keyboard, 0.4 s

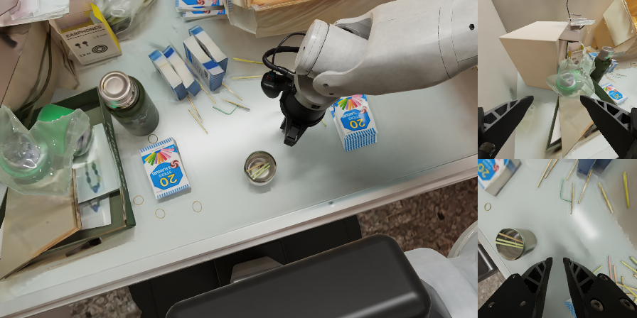R 99 829 211, -17 97 -14, 34 20 92, 21. L -427 661 4, 4 59 80, 100 0 -5, 82. Camera 890, 0 98 18, 100 0 0

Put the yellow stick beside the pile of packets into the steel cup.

R> d42 f31 w47 i2 e10 l15
